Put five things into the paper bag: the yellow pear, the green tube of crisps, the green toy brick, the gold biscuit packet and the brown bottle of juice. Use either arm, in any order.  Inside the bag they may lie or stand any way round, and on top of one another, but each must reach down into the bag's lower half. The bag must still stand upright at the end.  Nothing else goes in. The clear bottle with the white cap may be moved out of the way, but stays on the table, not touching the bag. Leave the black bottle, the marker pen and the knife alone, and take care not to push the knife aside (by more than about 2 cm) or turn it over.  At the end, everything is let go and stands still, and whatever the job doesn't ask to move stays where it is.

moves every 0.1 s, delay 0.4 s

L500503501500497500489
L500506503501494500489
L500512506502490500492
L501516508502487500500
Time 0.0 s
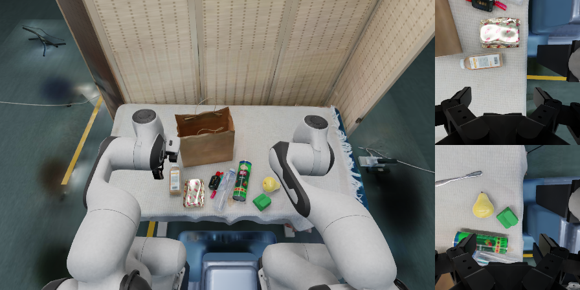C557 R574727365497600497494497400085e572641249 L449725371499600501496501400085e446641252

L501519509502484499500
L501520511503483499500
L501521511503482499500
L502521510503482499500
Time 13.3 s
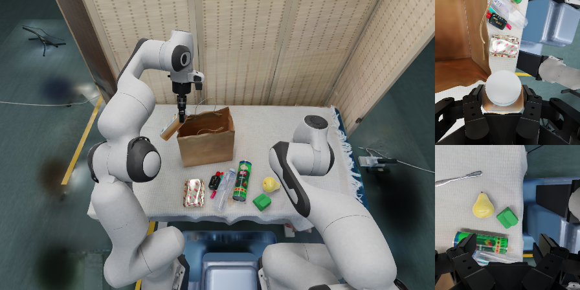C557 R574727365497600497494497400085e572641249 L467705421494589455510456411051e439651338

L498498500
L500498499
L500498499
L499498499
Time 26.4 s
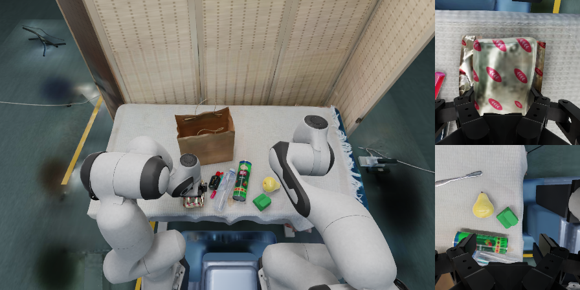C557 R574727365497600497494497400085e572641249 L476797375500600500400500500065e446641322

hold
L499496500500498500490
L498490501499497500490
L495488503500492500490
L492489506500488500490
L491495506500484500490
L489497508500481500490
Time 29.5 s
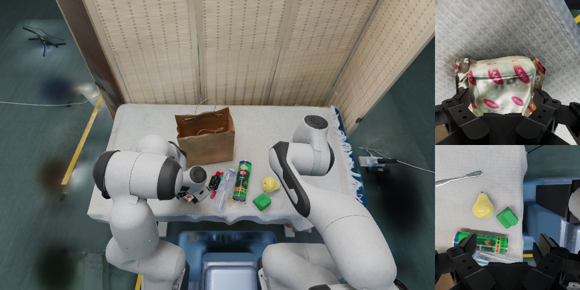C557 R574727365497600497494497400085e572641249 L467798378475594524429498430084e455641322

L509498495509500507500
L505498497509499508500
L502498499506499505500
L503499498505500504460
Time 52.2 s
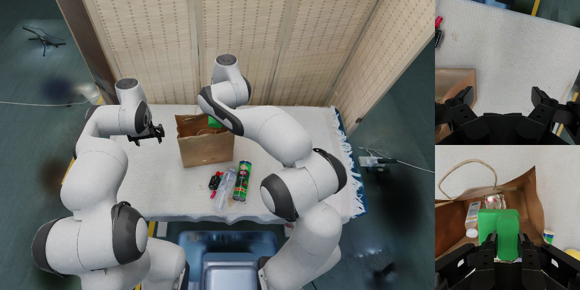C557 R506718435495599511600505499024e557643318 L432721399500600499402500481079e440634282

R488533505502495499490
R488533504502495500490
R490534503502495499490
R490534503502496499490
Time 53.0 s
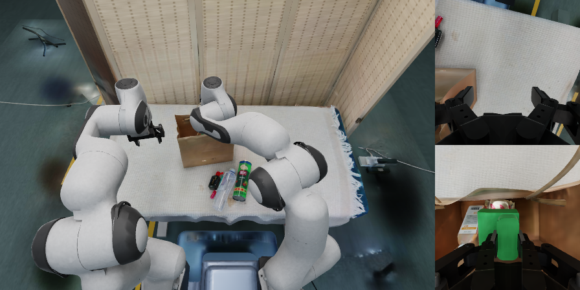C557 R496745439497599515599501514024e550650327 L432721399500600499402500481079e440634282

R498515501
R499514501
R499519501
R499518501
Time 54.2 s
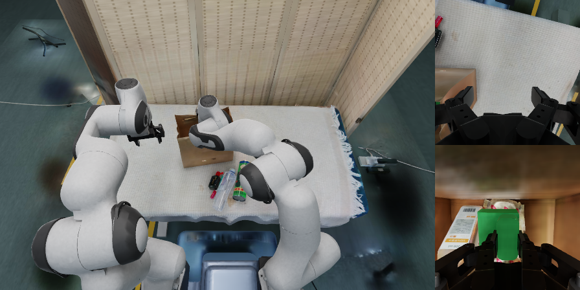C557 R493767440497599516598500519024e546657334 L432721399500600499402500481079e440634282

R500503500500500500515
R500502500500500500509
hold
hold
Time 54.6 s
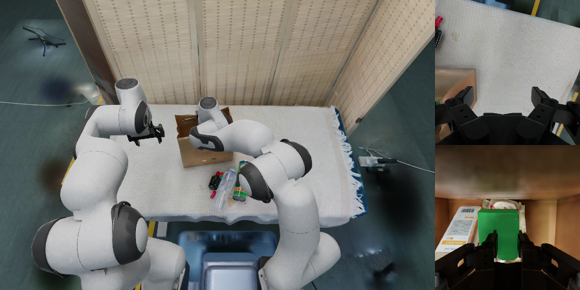C557 R493770440497599517598500519028e546658335 L432721399500600499402500481079e440634282

hold
hold
R499492500
R499483500
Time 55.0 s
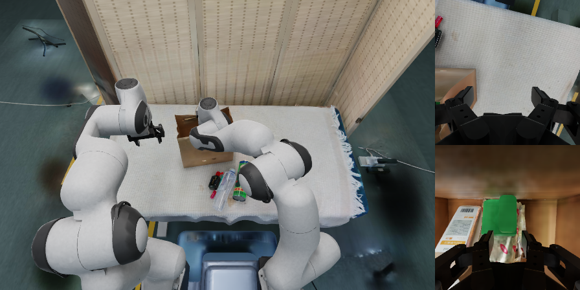C557 R493770440497599517598500519040e546658335 L432721399500600499402500481079e440634282

R502467499499501500500
R504458497
R511451494498506502500
R515449490497509504500
R522450487497512504500
R524452485496513504500
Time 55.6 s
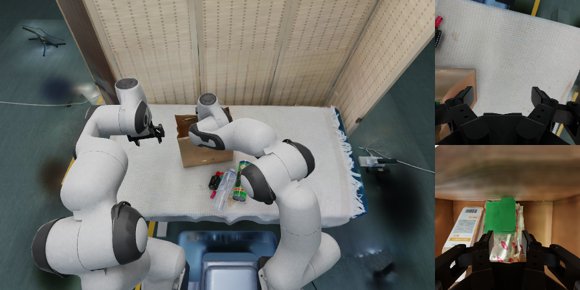C557 R493761440497598517598500519040e547655332 L432721399500600499402500481079e440634282

R526458482496515505540
R528461481496516507540
R529473479496515507540
R527482477496514508534
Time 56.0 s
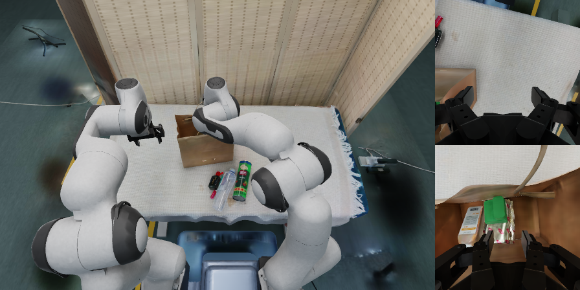C557 R500740437495599515600505504040e554647324 L432721399500600499402500481079e440634282

R516493484497510505524
R518498483498511506515
R520501480497514508506
R519501483498509506500
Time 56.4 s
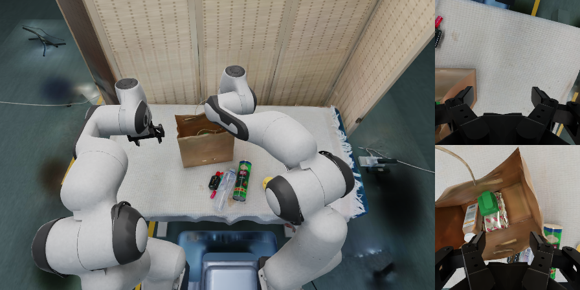C557 R511726431490599511598512484061e560640314 L432721399500600499402500481079e440634282

R518502484498509506500
R515507482496513508500
R517508484497509506500
R519507484498509506500
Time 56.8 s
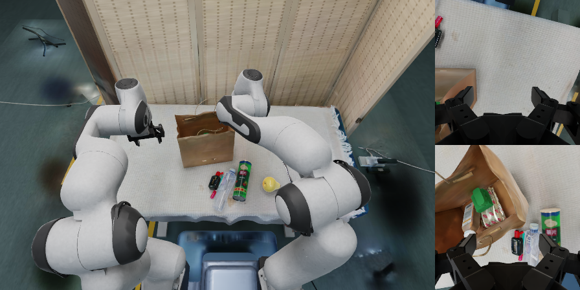C557 R521724423482598509591520464085e565637306 L432721399500600499402500481079e440634282

R514509482496512508500
R516511483497509506500
R519511485497509506500
R515512484496512508500
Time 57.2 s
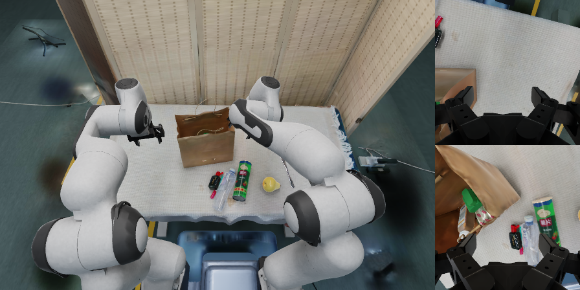C557 R529727418475597508583525450085e569635300 L432721399500600499402500481079e440634282

R515513485496509506500
R517514485496509505500
R513514485495511507500
R515516486496509506500
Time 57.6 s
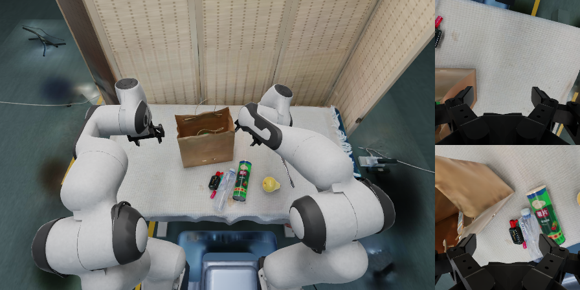C557 R535731412468594507571529436085e571634295 L432721399500600499402500481079e440634282

R518516486496509506500
R513516486494511507500
R513516487495508506500
R516518487495508506500
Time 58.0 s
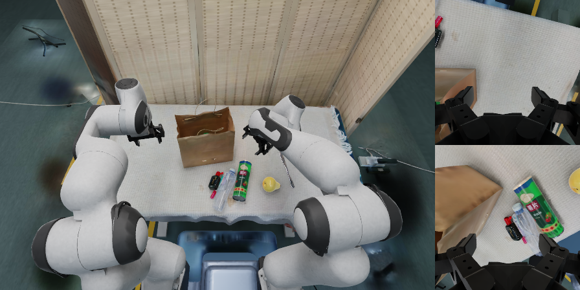C557 R543738406461592505558529424085e573634293 L432721399500600499402500481079e440634282

R514519488493511507500
R514519488494509506500
R515519488494508505500
R513518488493510506500
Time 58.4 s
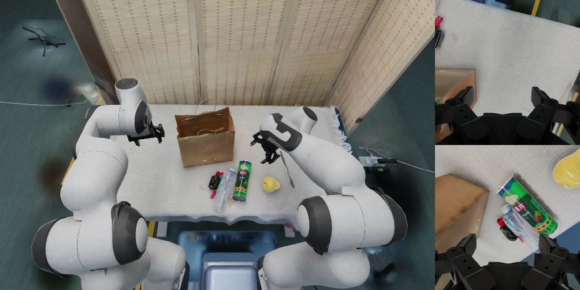C557 R550745400455589504545526415085e575634292 L432721399500600499402500481079e440634282

R514520488494509506500
R516521488494508506500
R513520488492509506500
R514520489493508505500
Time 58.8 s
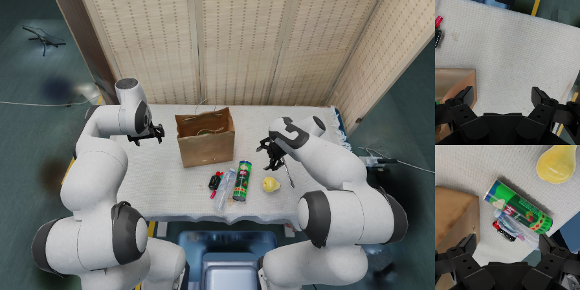C557 R556752395449586502531520407085e576634295 L432721399500600499402500481079e440634282

R515522490494508505500
R511520490494508506500
R513523489493507506500
R509514494496504504500
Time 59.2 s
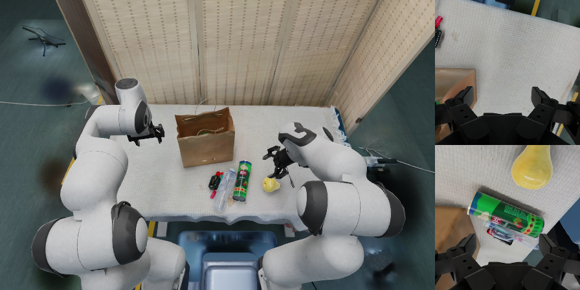C557 R563762390443582500517511402085e577635300 L432721399500600499402500481079e440634282

R503511499498502502500
R499510501
R500514499499502501500
R501512500
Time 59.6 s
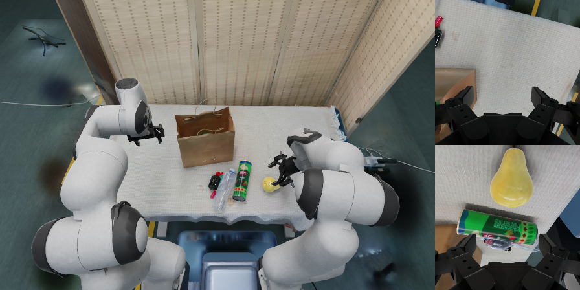C557 R569771386438578498506503400085e578637308 L432721399500600499402500481079e440634282

R501508501
R501507501
R500507501500501501500
R500507500
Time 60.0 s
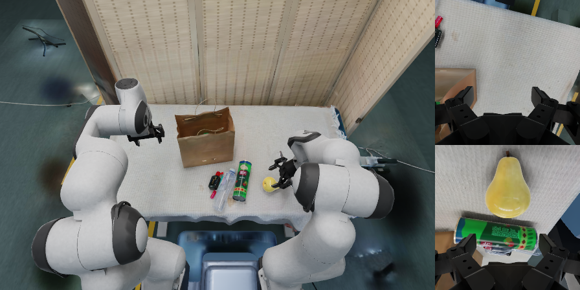C557 R570775385437577498504500400085e578639312 L432721399500600499402500481079e440634282

R501507500500501501500
R501505501
R499502502
R498499502
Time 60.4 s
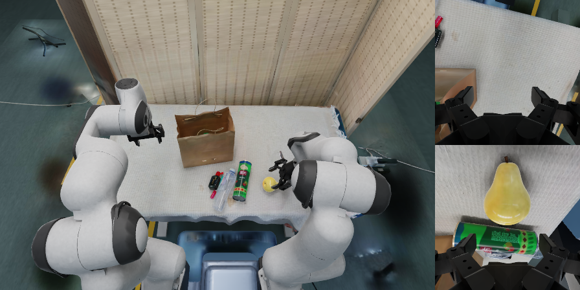C557 R570778385436577498503500400085e577640315 L432721399500600499402500481079e440634282

hold
hold
hold
R500509501
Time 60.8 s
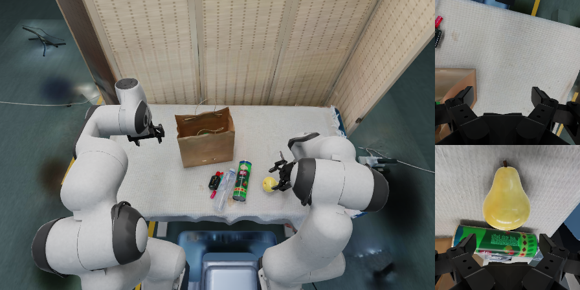C557 R570780385436577498502500400085e577640317 L432721399500600499402500481079e440634282

R500519501
R500518501
R500515502
R500511503
R501515500
R500516500
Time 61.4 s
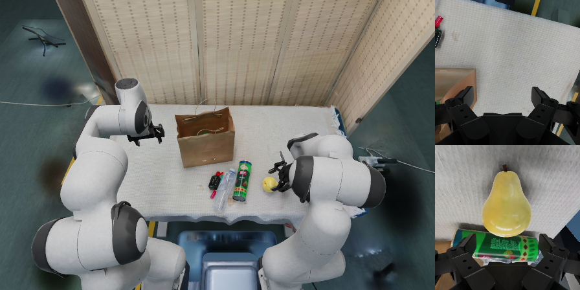C557 R570783384436577499502500400085e577641319 L432721399500600499402500481079e440634282

R500510502500501500500
R500505502
R500505500
R500506501
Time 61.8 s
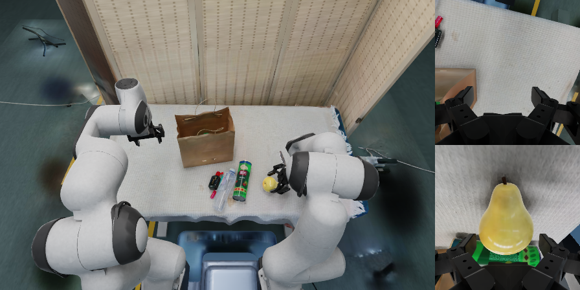C557 R570790384436577498502500400085e577645325 L432721399500600499402500481079e440634282

R500508501
R500508501
R500505501500500500460
R500503501500500500460
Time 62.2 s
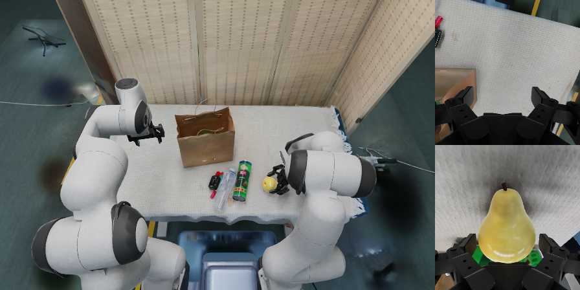C557 R570792385436577499501500400085e577646327 L432721399500600499402500481079e440634282

R500502501500500500460
R500502500500500500460
R499503500500500500460
R499503500500500500460
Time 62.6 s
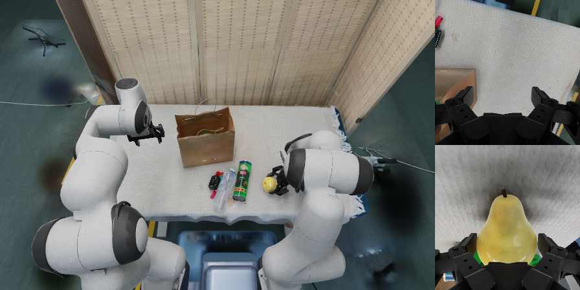C557 R570794385436577499501499400078e577647329 L432721399500600499402500481079e440634282

R499503500500500500460
R499503500
R499503500
R499503500
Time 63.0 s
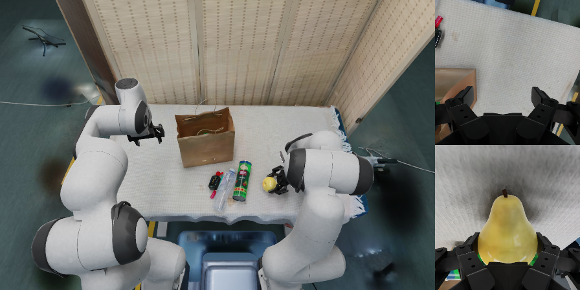C557 R571794385436577499501500400071e577647329 L432721399500600499402500481079e440634282

R499503500
R499503500
R500503500
R500503500
R500503500
R499495500
R499488500
R494472503499501499490
R490461504497503498490
R481453508494506497490
R476453511492508495490
R472454514492508494490
R471455514492509494490
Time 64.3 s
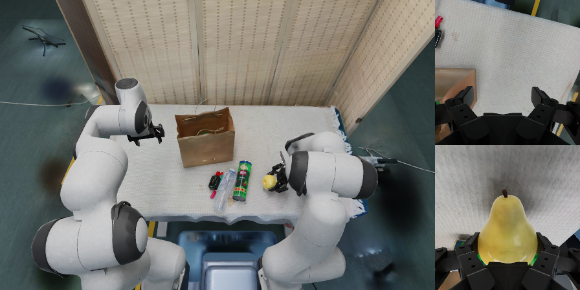C557 R569788386436577500499499400071e577644323 L432721399500600499402500481079e440634282

R472456514492510495490
R473456515492510495490
R471456516492510495490
R471457516492510494490
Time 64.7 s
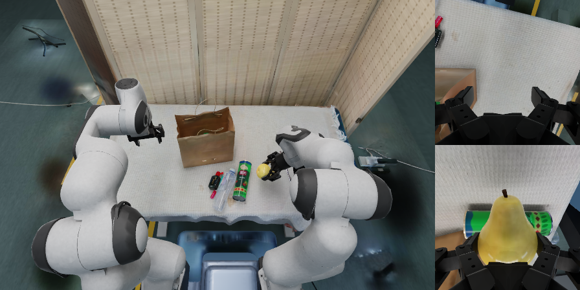C557 R558768392441581499487489401071e575637308 L432721399500600499402500481079e440634282

R471458517493510494490
R470458517493511494490
R469459518492512494490
R469460519492512494490
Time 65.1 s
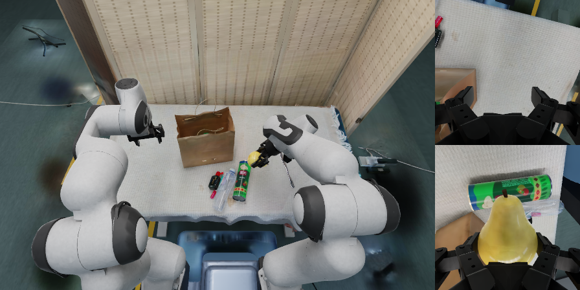C557 R546750398447585498471480406071e574634298 L432721399500600499402500481079e440634282

R468464522493511494490
R469468524493512493490
R478481517495508495490
R489490510497504497490
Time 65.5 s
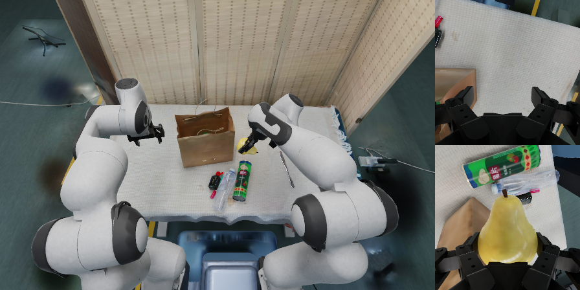C557 R532733405454589498454474415071e572634296 L432721399500600499402500481079e440634282

R499497504498503499490
R498497504498502498490
R495495504499502498490
R495496504
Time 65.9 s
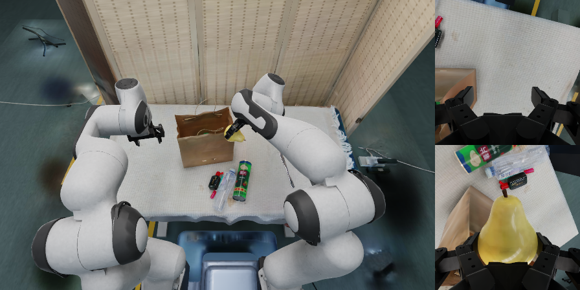C557 R520722413460592497441472424071e569635301 L432721399500600499402500481079e440634282

R497496504499502499490
R497497504499502499490
R499498503
hold
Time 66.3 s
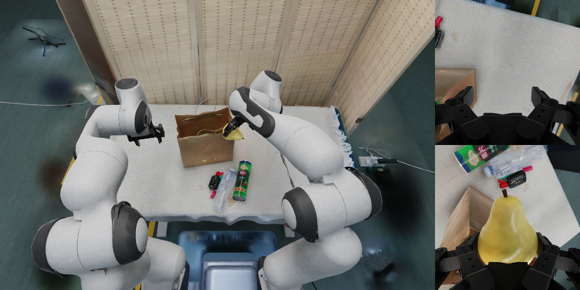C557 R518721415461592497438472426071e568635302 L432721399500600499402500481079e440634282

R502499500
R502499500
hold
hold
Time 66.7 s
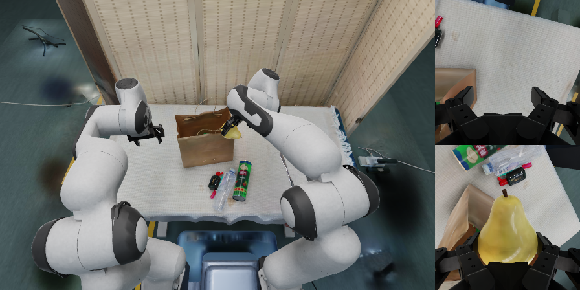C557 R517720416462592497437471428071e567636303 L432721399500600499402500481079e440634282

hold
hold
hold
R492498506498503498490
R484495513497506497490
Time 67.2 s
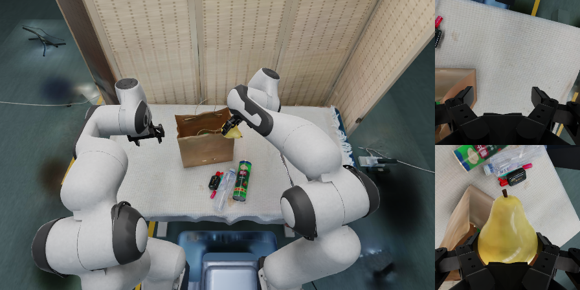C557 R517720416462592497437472428071e567636304 L432721399500600499402500481079e440634282

R474497522497508496490
R473501525497509496490
R477503522497509496490
R477507521497509496490
R476511520496509496490
R475515521497508496490
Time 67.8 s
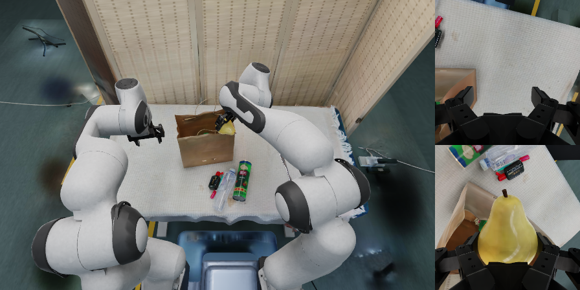C557 R510719421466594497429472435071e564638309 L432721399500600499402500481079e440634282

R476518520497508496490
R478520517498509496490
R478522515498508497490
R478525513499508497490
